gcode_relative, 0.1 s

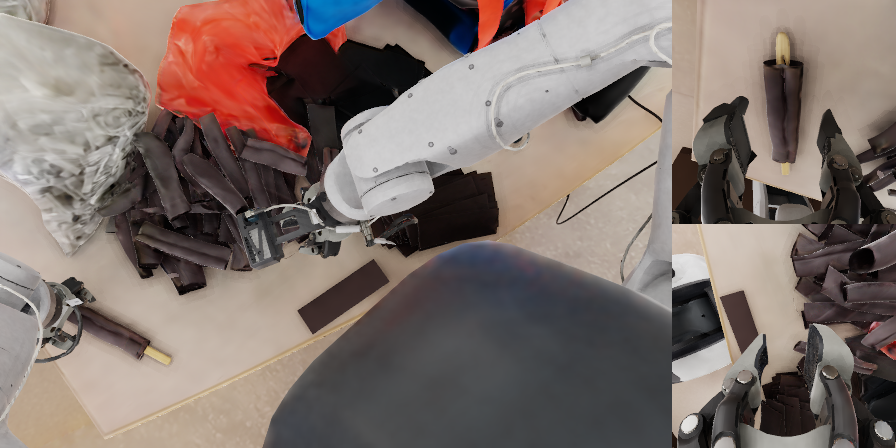R 355 -65 172, 16 41 -90, 94 -35 1, 32. L 511 274 42, 1 0 -100, 39 -92 0, 55. Camera 184 15 989, 18 -15 -97, -64 -77 0

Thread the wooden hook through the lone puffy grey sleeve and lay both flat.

T1 G91 G1 X0.0 Y0.0 Z0.0 A0.0 B0.0 C0.0 S32.4
T2 G91 G1 X5.6 Y1.8 Z17.1 A-0.1 B-0.2 C0.0 S55.6
